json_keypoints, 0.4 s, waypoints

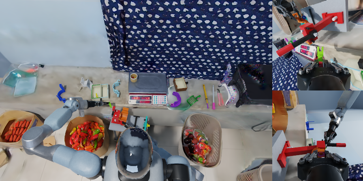R 373 113 65, 59 79 14, -2 -16 99, 22. L 518 246 128, 37 -77 -52, 38 64 -67, 15. Camera -88 -12 1334, 52 2 -85, 4 -100 0
{"right": {"points": [301.8, 18.2, 49.0, 373.5, 116.6, 44.7, 372.8, 109.9, 86.1]}, "left": {"points": [473.4, 338.4, 190.1, 524.6, 257.2, 116.1, 511.2, 234.9, 139.6]}}

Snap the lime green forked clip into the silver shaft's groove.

{"right": {"points": [301.7, 18.1, 49.2, 373.3, 114.7, 55.8, 373.0, 111.5, 75.5]}, "left": {"points": [472.9, 347.2, 191.4, 512.7, 251.6, 129.9, 499.9, 241.1, 141.2]}}
